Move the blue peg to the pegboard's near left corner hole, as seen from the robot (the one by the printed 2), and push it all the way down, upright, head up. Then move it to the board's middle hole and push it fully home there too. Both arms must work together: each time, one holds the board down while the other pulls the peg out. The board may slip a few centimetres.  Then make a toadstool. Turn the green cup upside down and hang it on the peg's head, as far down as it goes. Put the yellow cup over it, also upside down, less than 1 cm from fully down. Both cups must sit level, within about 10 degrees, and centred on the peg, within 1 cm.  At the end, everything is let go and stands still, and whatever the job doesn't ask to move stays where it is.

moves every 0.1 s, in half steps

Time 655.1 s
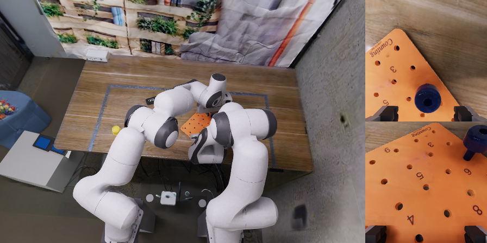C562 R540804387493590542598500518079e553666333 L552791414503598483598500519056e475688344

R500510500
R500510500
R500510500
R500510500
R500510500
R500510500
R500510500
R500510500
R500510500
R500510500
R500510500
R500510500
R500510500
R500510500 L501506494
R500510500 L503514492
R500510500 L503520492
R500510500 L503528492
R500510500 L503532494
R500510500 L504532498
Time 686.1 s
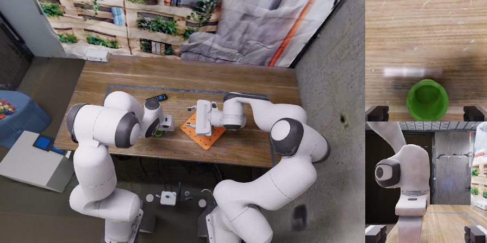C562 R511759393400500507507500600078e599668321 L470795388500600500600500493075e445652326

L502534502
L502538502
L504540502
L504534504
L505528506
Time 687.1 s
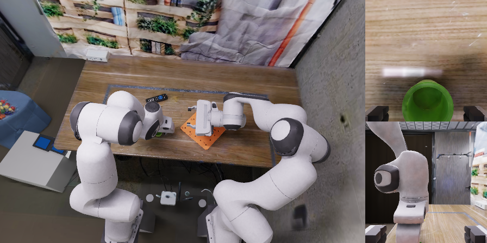C562 R511759393400500507507500600078e599668321 L470799387500600500600500492075e446655329

L503510510
L503504508
hold
hold
L500496496
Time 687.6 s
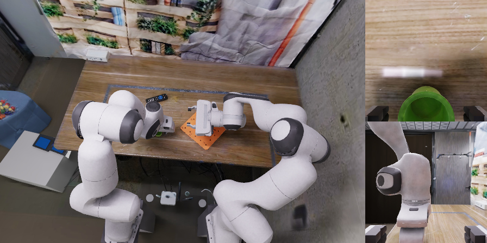C562 R511759393400500507507500600078e599668321 L470801389500600500600500493075e446656331

L500496496
L500496496
L500496496
L498496496
L498496496
L498496496
L498496496
L498496496
L498496496
L498496496
L498496496
L498496496
L498496496
L498496496500500500494
L498496498500500500494
L498496498500500500487
L500496500500500500487
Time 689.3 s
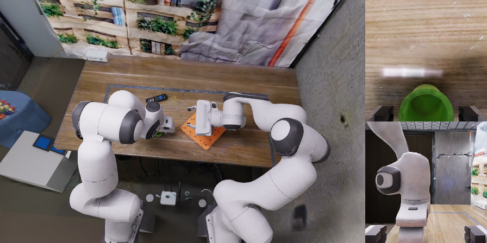C562 R510759393400501507507500600078e599668321 L470800388500600500600500493057e446656330

L500498500500500500487
L500500500498500500487
L500502500498500500494
L500502500498500500487
L500502502500500500494
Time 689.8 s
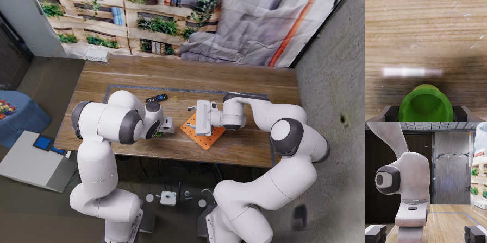C562 R510759393400500507507500600078e599668321 L470800388499600500600501493048e446656330

L500500502500500498494
L500482502500500498494
L500464502500500498504
L504438502499500494500
L508416499499500490500
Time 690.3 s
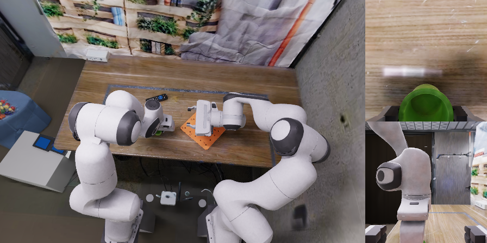C562 R510759393400500507507500600078e599668321 L470797389500600500600500494048e445654328

L514410499498500478500
L518412496497502468500
L520430496498502458500
L520448496498502452500
L522464498498502450500
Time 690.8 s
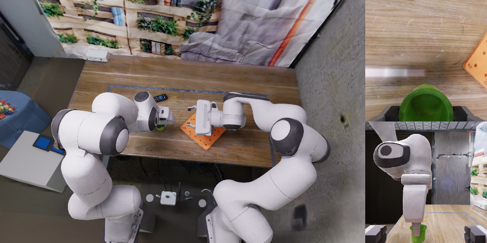C562 R510759393400500507507500600078e599668321 L474781390523597498597477495048e438647318

L526472502497502448500
L531474505497502448500
L537470513497502446500
L542466520499500444500
L544466526499500442500
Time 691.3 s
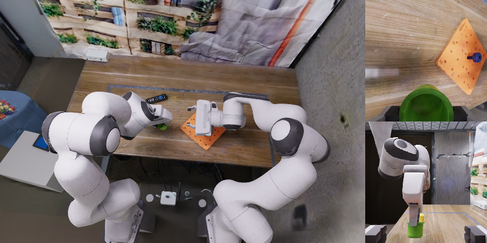C562 R510759393400500507507500600078e599668321 L478776388553585495585447495048e432646317

L542466526501500442500
L543470528501498440500
L545472530499498440500
L545476532499498438500
L545476534499498438500
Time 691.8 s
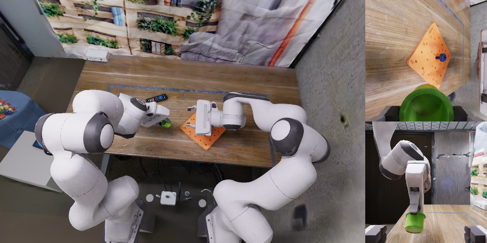C562 R510759393400500507507500600078e599668321 L484769388577563492563423496048e427647318

L545476536500496436500
L545476536500494436500
L543474536500494436500
L543474536498494436500
L541472539498494436500
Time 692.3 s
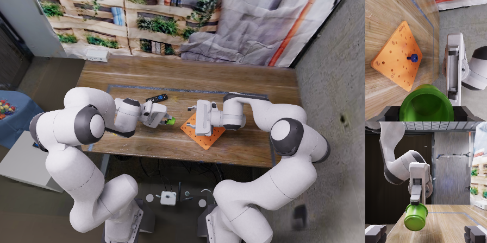C562 R510759393400500507507500600078e599668321 L490763389594533490534406499048e418652324

L545474538499492440500
L549476538499492442500
L551482536500492452500
L551488534501492462500
L545492532502492472500
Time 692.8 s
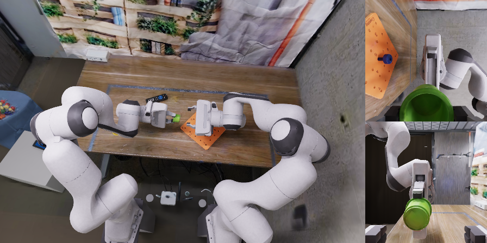C562 R510759393400500507507500600078e599668321 L497760390599508489509400501048e411660332

L541494531502492480500
L537496529503492484500
L534498527503492488500
L532500525503492490500
L532502525503492490500
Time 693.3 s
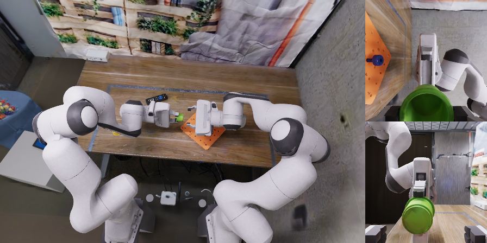C562 R510759393400500507507500600078e599668321 L501758391599504489504400501048e410662334

L532504525503492492500
L534506525503492492500
L528508526501490492500
L524508526501490494500
L518510527501490494500
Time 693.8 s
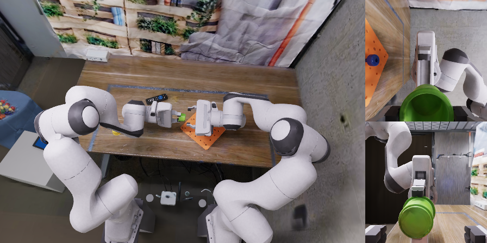C562 R510759393400500507507500600078e599668321 L503758390599502489503400502048e411662335

L516510527503492494500
L516510527503492494500
L516510527503492494500
L514510523501492494500
L511508515500496496500
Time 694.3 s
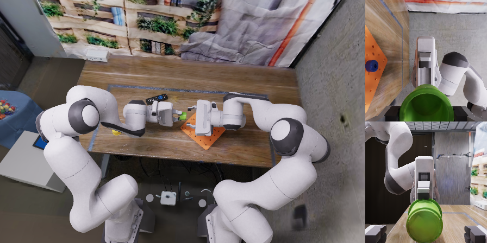C562 R510759393400500507507500600078e599668321 L505759393600501492501400500048e411664336

L507504507
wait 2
L498496498
L498496496
L496496496
L496498496
L496498496
L496498496
L496498496
L496498496
L496498496
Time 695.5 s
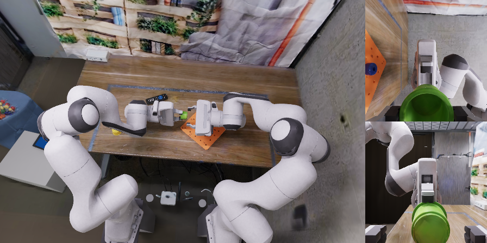C562 R510759393400500507507500600078e599668321 L506759394600499493499400500048e410666338

L496498496
L497500494
L497500494
L497502494
L497502494
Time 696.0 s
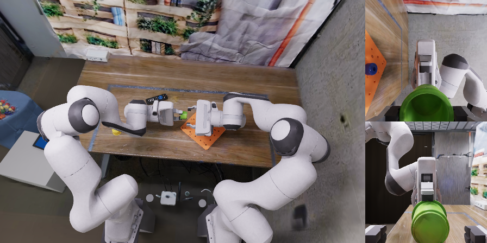C562 R510759393400500507507500600078e599668321 L506759394600500493500400500048e410666337

L498502496
R494500505
R489500507
R483500510
R481500510
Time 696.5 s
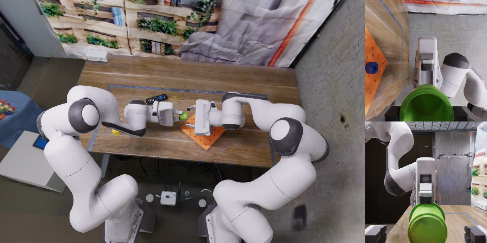C562 R509759393400500507507499600078e599669322 L505759394600500493500400500048e410665337

R481502510
R481500508
R483500508
R483498508
R487498507
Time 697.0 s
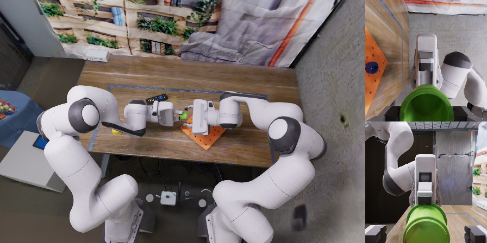C562 R506760394400500506506500600078e598669323 L505759394600500493501400501048e410665337

R491498507
R495498506
R497496506
R497496506
R496496504
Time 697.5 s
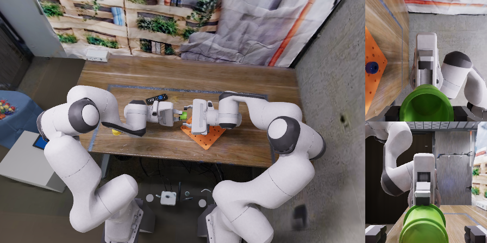C562 R505760395400500507507500600078e598670324 L505759394600500493501400501048e410665337

R498496502
hold
hold
hold
R502500500500500502494
R502500498500500502494
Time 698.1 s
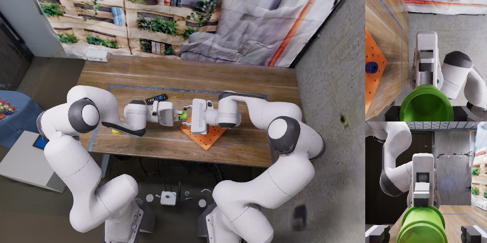C562 R505759395400500507507500600070e598670324 L505759394600500493500400501048e410665337

R502500498500500502487
R502500498500500502487
R502498500500500500487
R502498498500500500487
R500498498500500500487
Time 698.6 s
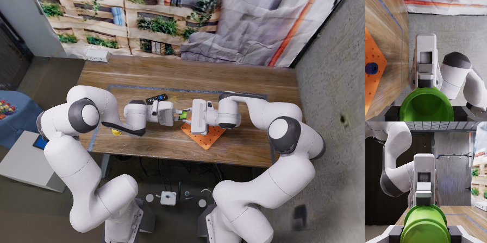C562 R505759395400500507507500600041e598670324 L505759394600500493500400501048e410665337

R502498500500500500487
R502500500500500500494
R502500500500500500494 L502500498
R502500500500500500494 L502500498
R502500500500500500504 L502500498
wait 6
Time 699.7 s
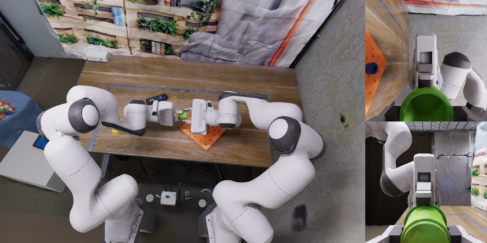C562 R505759395400500507507500600040e598670324 L505759394600500493500400501048e410665337

L502500498500500500531
L502500498500500500531
L502500498500500500522
hold
R494500497
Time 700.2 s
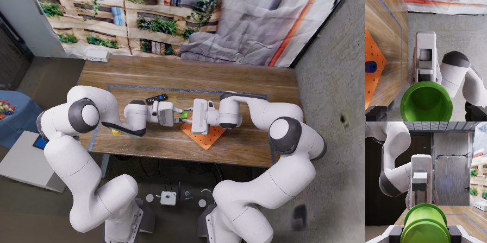C562 R506759395400499508508500600040e599670323 L505759393600500493500400501078e410665337

R492500497
R494500497
R494500497
R496502496
R514502497500498496500 L480502504
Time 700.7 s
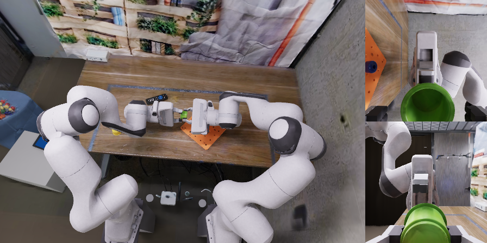C562 R505759395400499508508500600040e599670323 L505759393600500493500400501078e410665337

R534504495 L462502505
R548508498499498484500 L436504506503500506500
R560512497498498472500 L414506505501500510500
R560514499496498458500 L402510501500500522500
R554514499493498446500 L399514495501500532500
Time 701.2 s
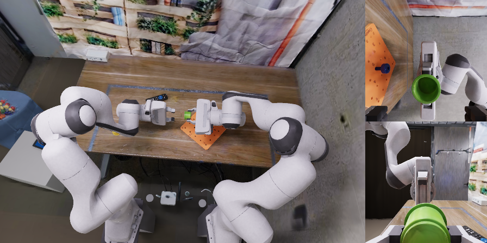C562 R511762396401508509509499600040e598668322 L494761395600506493506400499078e408663334

R546514496493498438500 L403516488501500540500
R541514492492498434500 L406520486502500548500
R537516491492496432500 L408522484503500552500
R537516489492496432500 L408524484503500552500
R541516490492498432500 L406524484503500552500
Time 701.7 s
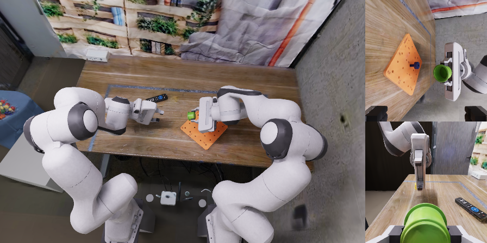C562 R517766397409540507507499600040e588658318 L476765395594534494534406497078e413654325

R543516492494500434500 L406526486501500552500
R548516494494502436500 L406528486501500552500
R548516494494502436500 L411528488501500552500
R548514496494502436500 L413528488503500552500
R548512496494502436500 L413526488502500550500
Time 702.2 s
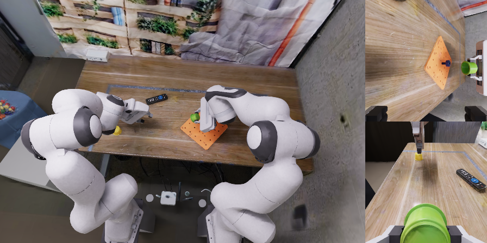C562 R522771398429570504505500600040e577653315 L457771394578563495563422496078e418649318

R548508498497504438500 L413526488502500550500
R548506498497504438500 L412526486502500550500
R548504498499504440500 L412526486502500550500
R548502500499506440500 L412526486500500550500
R546500502501506440500 L413526488500500550500
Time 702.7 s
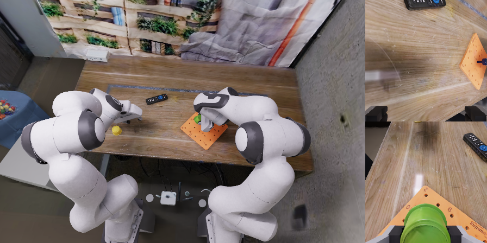C562 R529777398458591500504502600040e568651315 L439776394553584497584446494078e421646315

R546500502501506440500 L413526488502500550500
R544504502503506444500 L413528488502500548500
R543508504503506448500 L415528487502500548500
R537510505504506457500 L417530487502500546500
R531510507505506465500 L423532487502500544500
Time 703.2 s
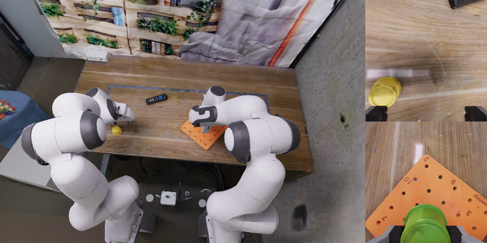C562 R534782397487599498504503600040e561651317 L423780393527596498596473493078e422646315

R523510510506506477500 L435536488501500536500
R517512513505506484500 L447540489501498530500
R513512513505506490500 L461544491502498524500
R511512515505506492500 L469548495502500518500
R510512517505506494500 L480550498499500512500
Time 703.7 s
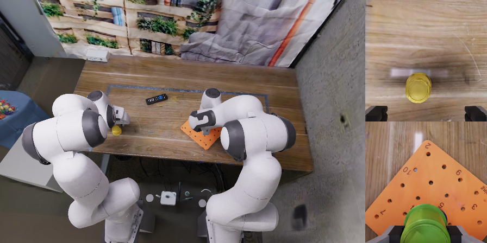C562 R537786396498600497504503600040e559652319 L411784392505600500600495493078e422647316

R508510519506506495500 L486550497499500508500
R508510521506506495500 L490548499499500506500
R508508521506506495500 L492546501
R506504524506506495500 L496540500
R506498524506506497500 L496538502498500502500
